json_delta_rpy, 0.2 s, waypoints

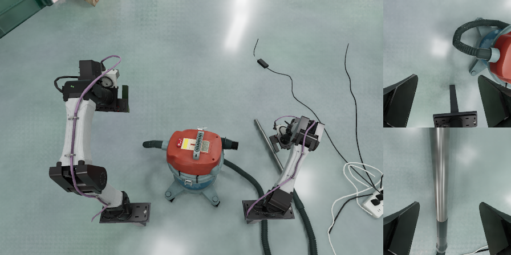R 389 -547 111, 18 2 -98, 25 -97 3, 86. L 348 316 618, 55 -7 -83, -10 -99 2, 87. Camera -155 14 1260, 53 0 -85, -2 -100 -1

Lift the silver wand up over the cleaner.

{"right": {"position": {"x": -4.6, "y": 5.5, "z": -20.0}, "rotation": {"roll": 0.8, "pitch": 0.6, "yaw": -0.9}, "grip": 0.93}, "left": {"position": {"x": 0.1, "y": 0.0, "z": 0.0}}}
